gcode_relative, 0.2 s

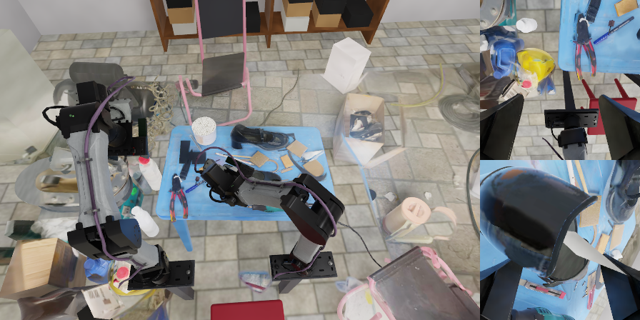R 302 -49 73, 76 -8 -65, 53 -50 68, 86. L 275 273 294, 43 -3 -90, -2 -100 3, 87. Camera -181 -24 940, 54 -2 -84, -6 -100 -1

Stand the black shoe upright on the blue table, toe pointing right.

T1 G91 G1 X-15.7 Y-3.9 Z29.8 A0.0 B1.7 C-0.3 S87.0
